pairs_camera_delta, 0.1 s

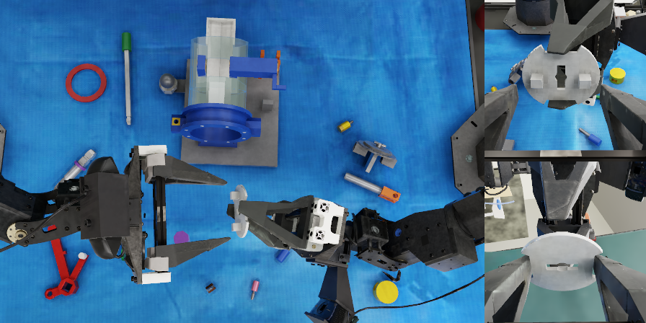R 0 59 562, -95 -23 -23, 27 -17 -95, 41. L -27 58 555, 96 -1 27, 6 98 -18, 56. Camera 809, 2 -21 -98

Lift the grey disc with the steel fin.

R: position x=+0 y=+0 z=+0 grip=-41 | L: position x=-2 y=+1 z=+1 rotation rx=-0.3 ry=-0.1 rz=+0.2 grip=+1
